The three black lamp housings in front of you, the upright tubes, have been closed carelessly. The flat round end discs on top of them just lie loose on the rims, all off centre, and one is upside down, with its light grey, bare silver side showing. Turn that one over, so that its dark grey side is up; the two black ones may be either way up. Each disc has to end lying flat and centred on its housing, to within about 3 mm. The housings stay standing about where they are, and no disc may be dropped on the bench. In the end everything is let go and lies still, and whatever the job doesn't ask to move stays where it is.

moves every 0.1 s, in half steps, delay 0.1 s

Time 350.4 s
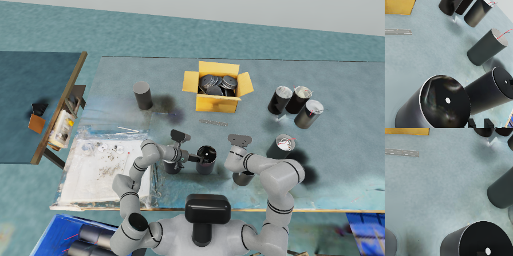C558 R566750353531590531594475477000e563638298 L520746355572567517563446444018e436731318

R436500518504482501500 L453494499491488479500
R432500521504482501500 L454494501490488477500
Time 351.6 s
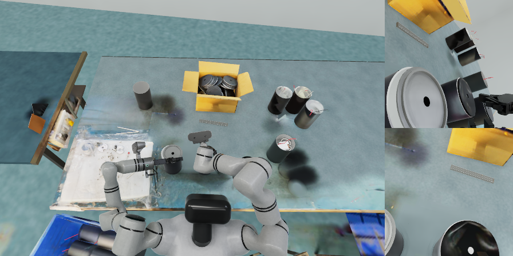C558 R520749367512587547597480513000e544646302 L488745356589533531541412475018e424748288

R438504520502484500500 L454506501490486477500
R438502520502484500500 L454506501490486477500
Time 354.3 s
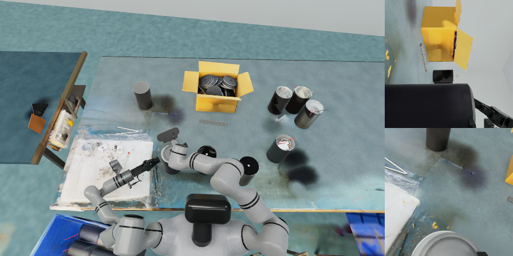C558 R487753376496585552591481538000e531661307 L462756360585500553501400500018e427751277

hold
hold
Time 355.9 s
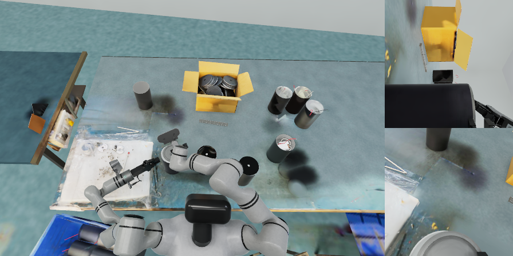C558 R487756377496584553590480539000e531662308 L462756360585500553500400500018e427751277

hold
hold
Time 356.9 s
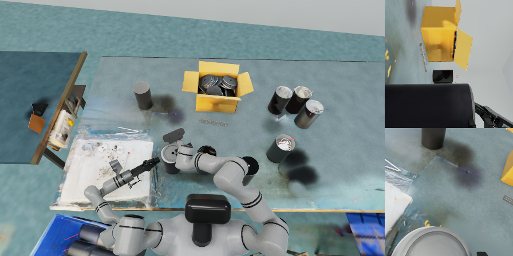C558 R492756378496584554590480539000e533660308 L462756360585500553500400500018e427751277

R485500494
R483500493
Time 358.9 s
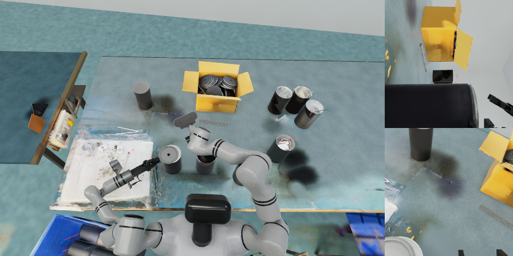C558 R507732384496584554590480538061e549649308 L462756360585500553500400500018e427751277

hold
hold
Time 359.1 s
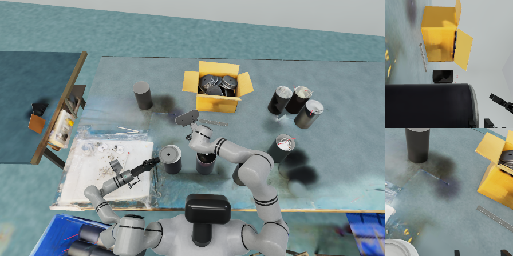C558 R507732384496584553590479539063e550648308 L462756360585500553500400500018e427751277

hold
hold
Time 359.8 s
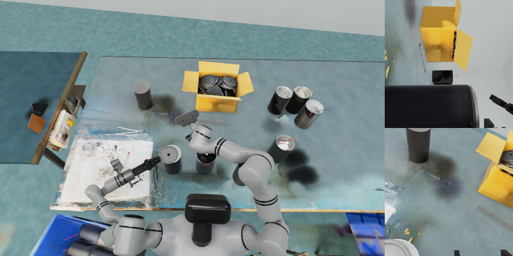C558 R507732384496584553590480539063e550648308 L464756361585500553500400500018e428752277

L505500505
L507500507
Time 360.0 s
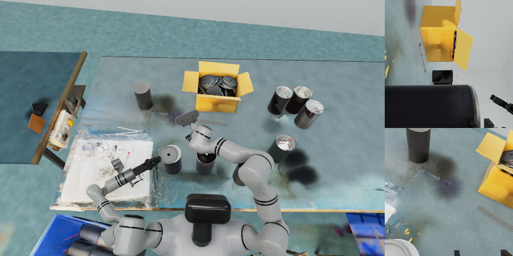C558 R507732384496584553590480539063e550648308 L464756362585500553500400500018e428752278

L507500505
L507502503498498500492
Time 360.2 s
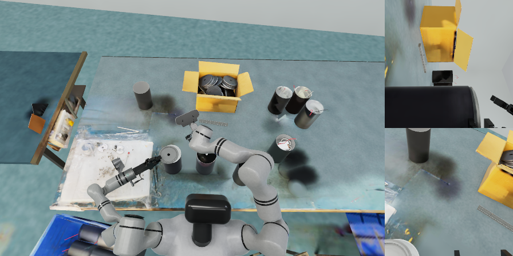C558 R507732384496584553590480539063e550648308 L465756362585500553500400500018e428752278

L507502503498498500492e498500490
L504502501500500500484e494498491
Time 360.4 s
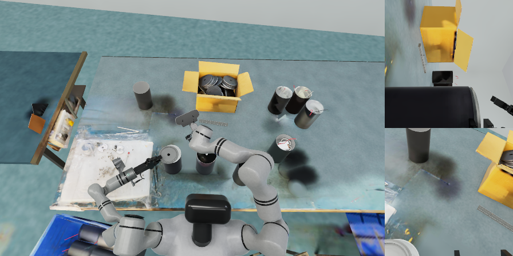C558 R507732384496584553590480539063e550648308 L466756363584500554500400500014e429752277

L500500500500500500489
hold
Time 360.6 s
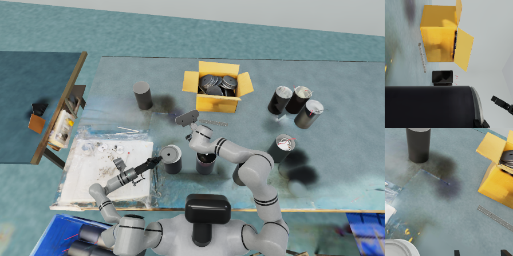C558 R507732384496584553590480539063e550648308 L466756363584500554500400500003e428752277

hold
hold
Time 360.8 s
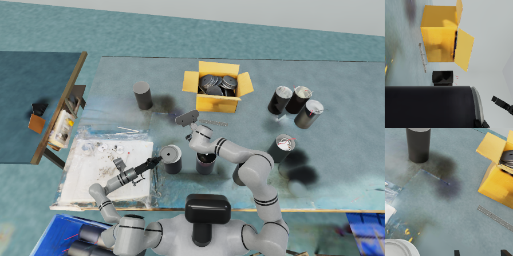C558 R507732384496584553590480539063e550648308 L466756363584500554500400500003e428752277

hold
L498468500516500510498
L500438500529500518498
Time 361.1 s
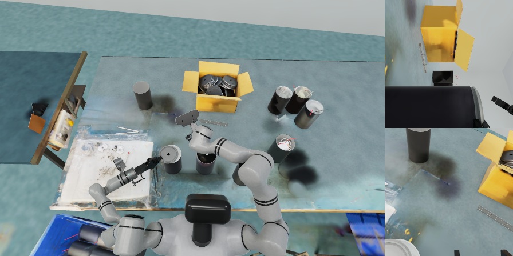C558 R507732384496584553590480539063e550648308 L467754362585500553503400497003e428752276

L498422500536500521498
L498422500534500523498
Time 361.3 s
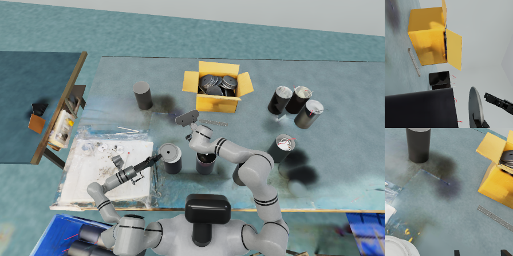C558 R507732384496584553590480539063e550648308 L467746362585500553510402484003e427752276

L496452503561498539498
L498486500588500555498
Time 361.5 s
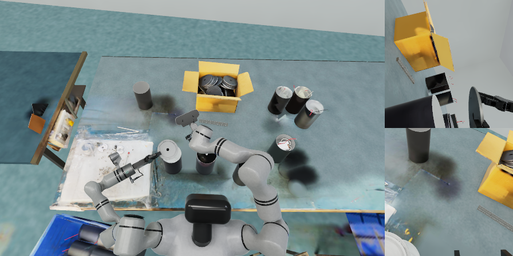C558 R507732384496584553590480539063e550648308 L466740363584500554524410462003e427751277

L502504500590500558498
L502500500590500556498
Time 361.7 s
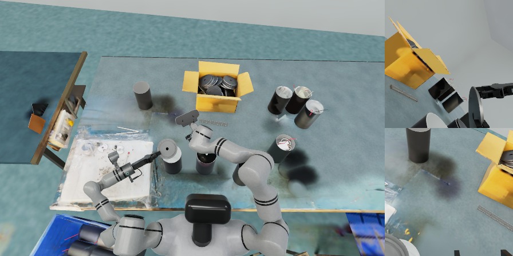C558 R507732384496584553590480539063e550648308 L466740363584500554541436435003e428752278

L502500500590500556498
L500500500590500556498
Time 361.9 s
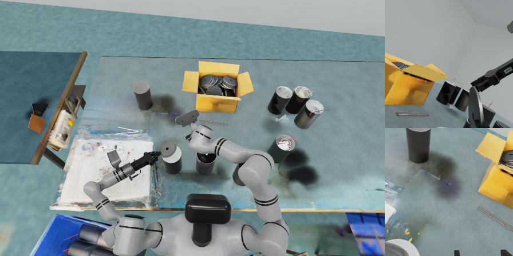C558 R507732384496584553590480539063e550648308 L466740363584500554550463422003e429752278

L500500500590500558498
L500500500590500558498
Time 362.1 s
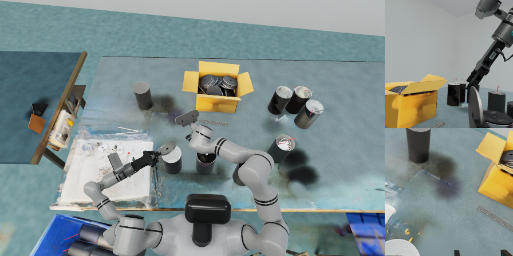C558 R507732384496584553590480539063e550648308 L466740363584500554553514417003e430752279

L502500500590500558498e498500500
L502500502590500558498e498500500
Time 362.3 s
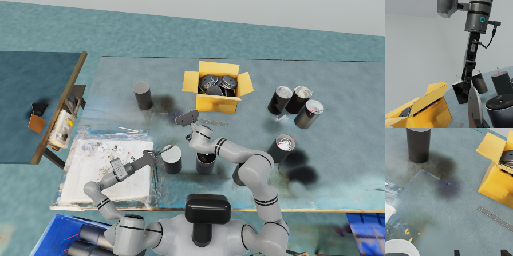C558 R507732384496584553590480539063e550648308 L466740362584500554545553429003e430752279

L498500500590500558498
L498500500590500556498
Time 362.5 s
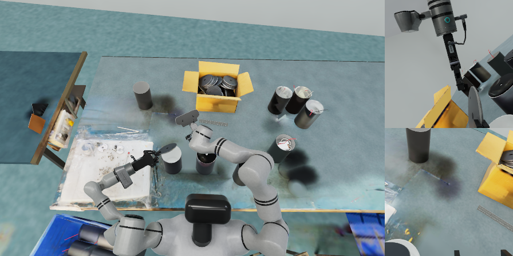C558 R507732384496584553590480539063e550648308 L466740363584500554530583453003e430752280

L502524500561500539498
L502542500529500520498
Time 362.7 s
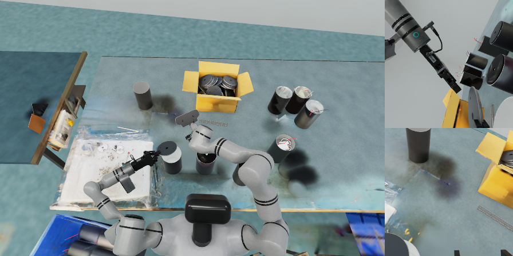C558 R507732384496584553590480539063e550648308 L466741362584500554517595473003e431752280

L500544498518500511498
L500524498509502505498
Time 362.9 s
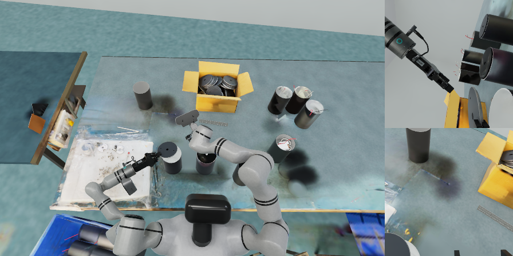C558 R507732384496584553590480539063e550648308 L466746362584500554510598484003e432753280

L500520498507502505498
L500520500511500508498e492498489
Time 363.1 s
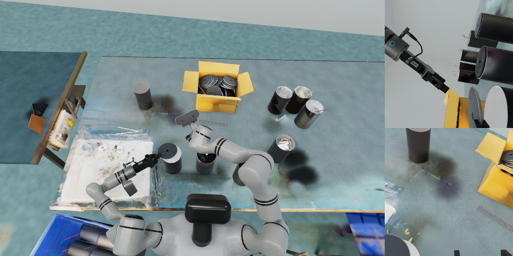C558 R507732384496584553590480539063e550648308 L466748362585500553509599487003e432753280

L502522500511500508498e492498487
L496518499509498507498
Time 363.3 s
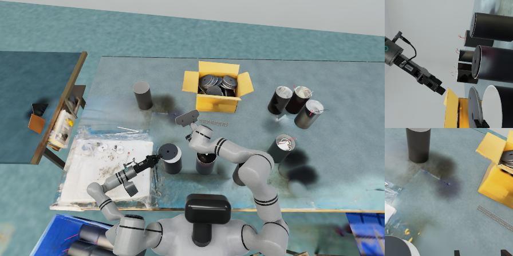C558 R507732384496584553590480539063e550648308 L467750362585500553505599491003e431753279

L496514499507500505498
L498514500505500503498
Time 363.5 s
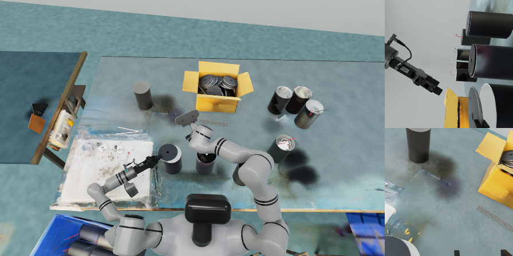C558 R507732384496584553590480539063e550648308 L466751362584500554504600494003e431753278

L500512500505500503498
L502508500505500503498
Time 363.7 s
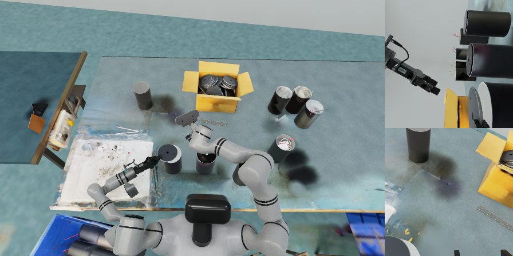C558 R507732384496584553590480539063e550648308 L466753362584500554502600496003e431753278

L502508500505500503498
L500510500507500505498
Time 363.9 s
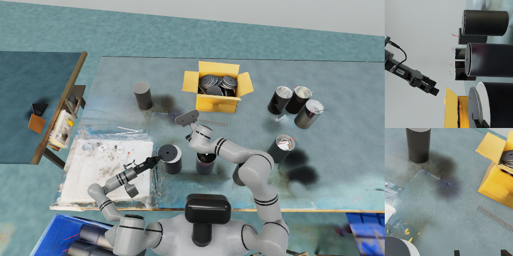C558 R507732384496584553590480539063e550648308 L466753362584500554501600498003e431753278

L500508500e491498495
Le491498495
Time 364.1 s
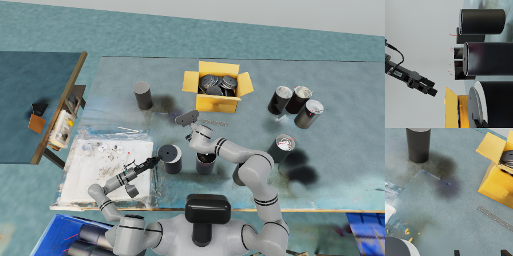C558 R507732384496584553590480539063e550648308 L467754362585500553500600500003e431753278

hold
hold
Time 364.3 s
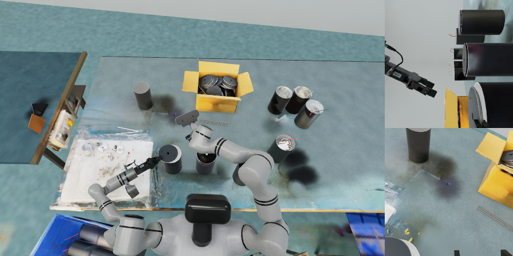C558 R507732384496584553590480539063e550648308 L466754362584500554500600500003e430753278

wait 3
L501504496
L505510493
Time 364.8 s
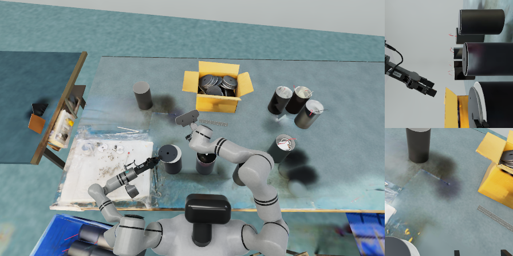C558 R507732384496584553590480539063e550648308 L466754362584500554499600500003e430753277

L507512493
L507512493
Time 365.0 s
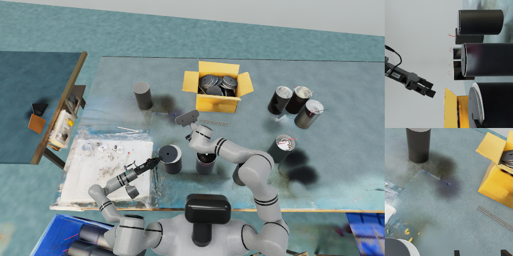C558 R507732384496584553590480539063e550648308 L467756361584500554499600500003e431753277

L503506493500500498515
L501502496500502498515
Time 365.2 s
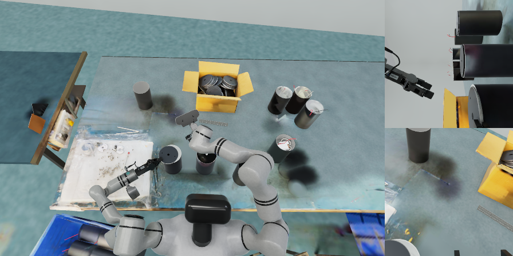C558 R507732384496584553590480539063e550648308 L467756361584500554500600500005e431753277

L497500496500500500512e487496492
L493500497e484494490
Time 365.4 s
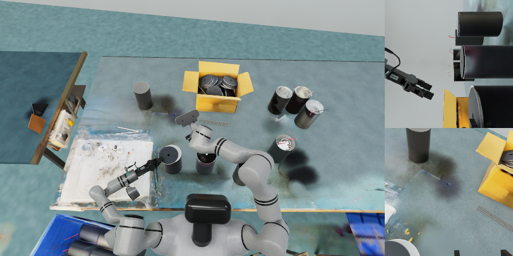C558 R507732384496584553590480539063e550648308 L467756360585500553500600500016e430753276

L487502496495500507500
L489502494492500511500
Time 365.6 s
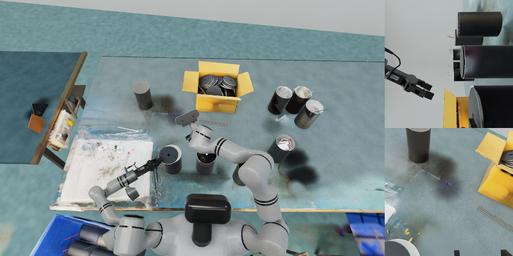C558 R507732384496584553590480539063e550648308 L466756360585502553499600499017e429752275

L491502495496500511500
L491504495495500509500
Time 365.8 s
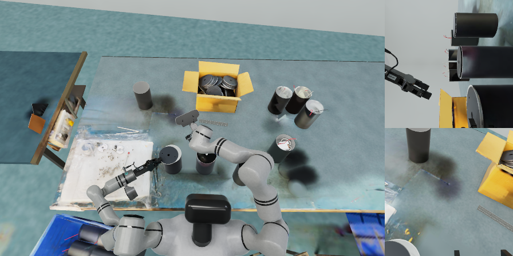C558 R507732384496584553590480539063e550648308 L465756359584506553495600497017e428752274

L491504495492500511500
L491504495494500511500
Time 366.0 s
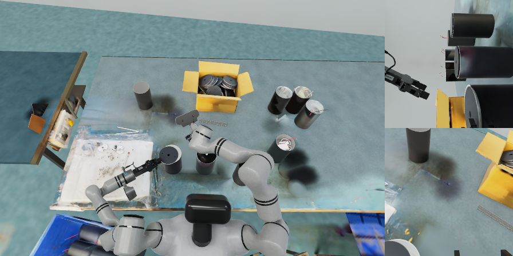C558 R507732384496584553590480539063e550648308 L464756359584510553491599494017e426751274

L491504495492500515484
L493504495487500520484
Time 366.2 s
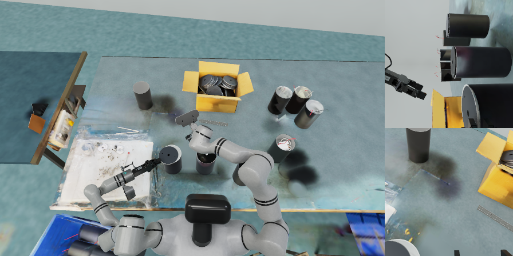C558 R507732384496584553590480539063e550648308 L464757358584516552487599491009e425751273

L496502499492500513492
hold
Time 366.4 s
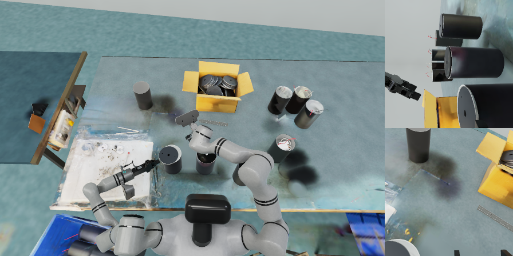C558 R507732384496584553590480539063e550648308 L463757358583522552481598488000e424750273

hold
hold
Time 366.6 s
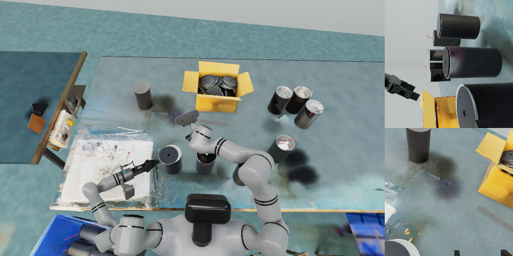C558 R507732384496584553590480539063e550648308 L463757358583522552481597488000e423750273

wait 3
L505500507500496500500
L511500517500492500500
L515500516
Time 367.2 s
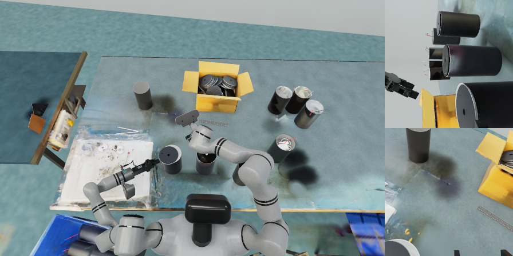C558 R507732384496584553590480539063e550648308 L464757360581523554481597487000e424750273

L516500512
L516498510
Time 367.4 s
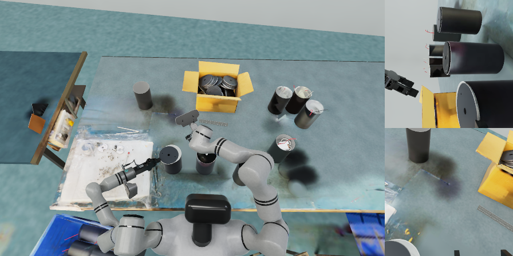C558 R507732384496584553590480539063e550648308 L465757361581523555482597487000e426751273

L513498508
L511498506
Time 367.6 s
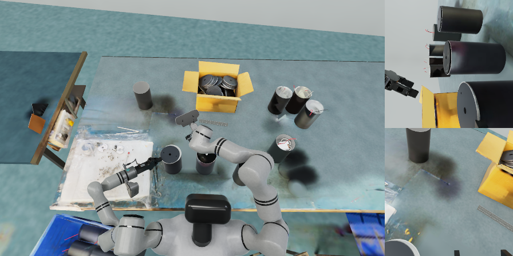C558 R507732384496584553590480539063e550648308 L466757362581523555482597487000e426751273

L511498506
L513498506
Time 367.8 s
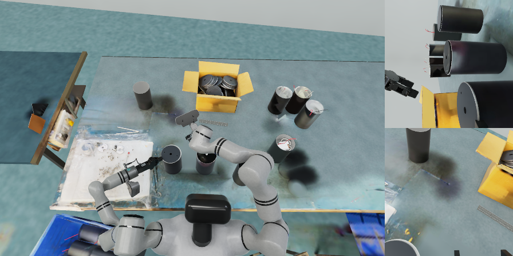C558 R507732384496584553590480539063e550648308 L467757363581523555482597487000e427751274

L513498506
L509500503e495498495
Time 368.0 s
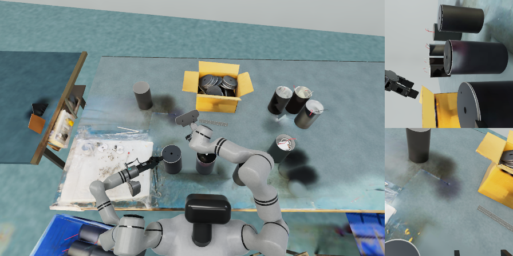C558 R507732384496584553590480539063e550648308 L468757363581523555482597487000e427752274

L504500501e493498493
hold
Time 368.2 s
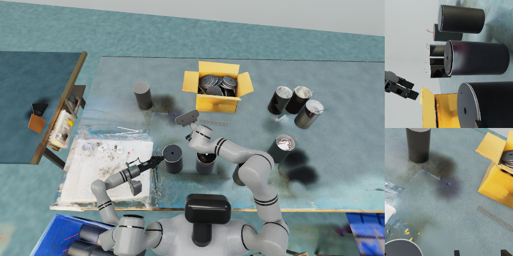C558 R507732384496584553590480539063e550648308 L469757363581522555482597487000e427751274

hold
hold
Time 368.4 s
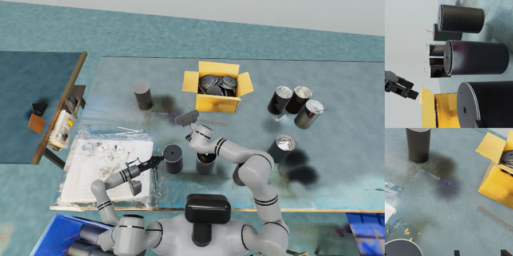C558 R507732384496584553590480539063e550648308 L469757363581522555482597487000e426751273

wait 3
L491496493
L482494487
L471472480509500491540
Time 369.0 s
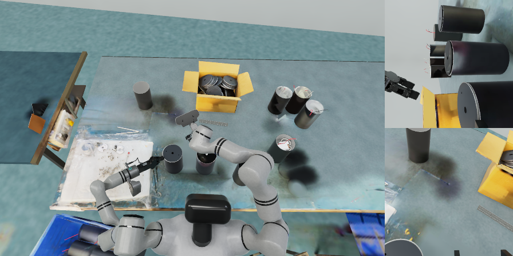C558 R507732384496584553590480539063e550648308 L467756362581522555482598487000e425751273

L468452477515500479540
L466442477516500475540
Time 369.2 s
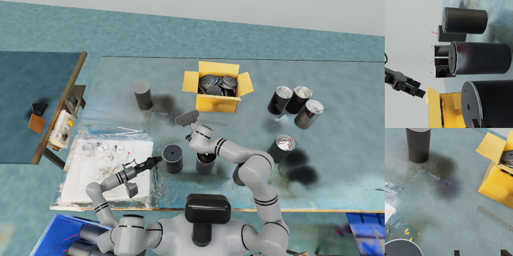C558 R507732384496584553590480539063e550648308 L464751360582513556489599493028e425751272

L468440477516500475536
L482464487510500484523
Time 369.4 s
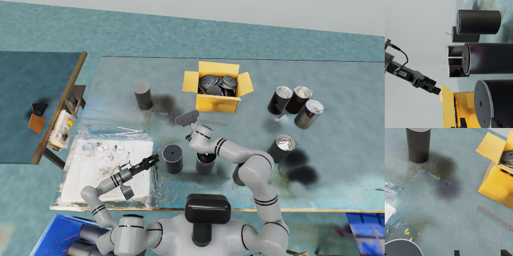C558 R507732384496584553590480539063e550648308 L460745358583503556498600499053e425751271

L495490495501500496512
hold
